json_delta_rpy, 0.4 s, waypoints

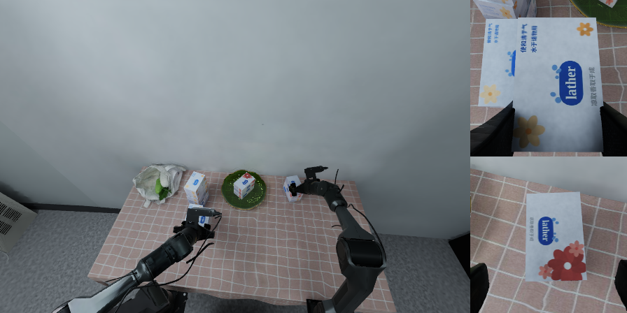R 481 -258 146, 54 17 -82, 27 -96 -3, 99. L 230 182 210, 55 -4 -83, -7 -100 0, 55. Camera -43 29 962, 65 4 -76, 7 -100 1

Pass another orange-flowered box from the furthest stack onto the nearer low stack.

{"right": {"position": {"x": 0.8, "y": -3.5, "z": -10.5}, "rotation": {"roll": -1.2, "pitch": 0.6, "yaw": 0.2}, "grip": 1.00}, "left": {"position": {"x": 2.7, "y": 2.8, "z": 7.1}, "rotation": {"roll": -0.8, "pitch": -1.5, "yaw": 0.4}, "grip": 0.14}}
